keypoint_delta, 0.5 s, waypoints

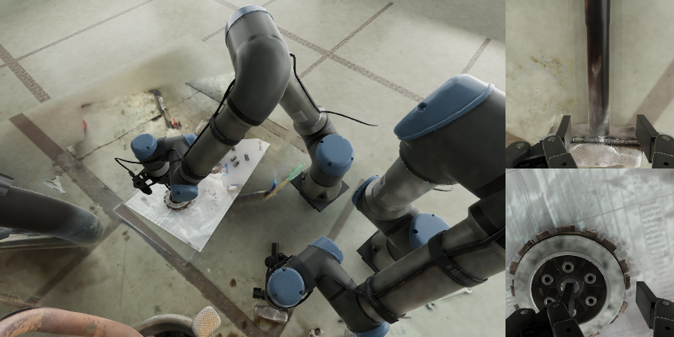R -326 900 442, 0 100 0, -71 0 70, 57. L 71 879 51, 0 100 0, 100 0 -9, 60. Camera 941, 0 86 52, 100 0 0

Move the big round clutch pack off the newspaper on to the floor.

R500518502505499496497500501 L500500500505500500496500501
